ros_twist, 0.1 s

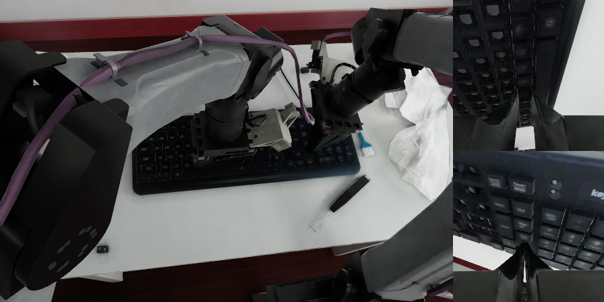R 268 -244 32, 3 34 -94, -3 -94 -34, 0. L 265 -36 34, -11 -1 -99, -99 3 11, 14. Camera 45 -1 558, 40 -14 -91, -16 -98 8

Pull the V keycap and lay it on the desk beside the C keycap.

right_twist: {linear: {x: 0.000, y: 0.000, z: 0.000}, angular: {x: 0.00, y: 0.00, z: 0.00}}
right_gripper: {position: 0.000}
left_twist: {linear: {x: 0.208, y: 0.039, z: 0.010}, angular: {x: -0.12, y: -0.17, z: 0.01}}
left_gripper: {position: 0.008}
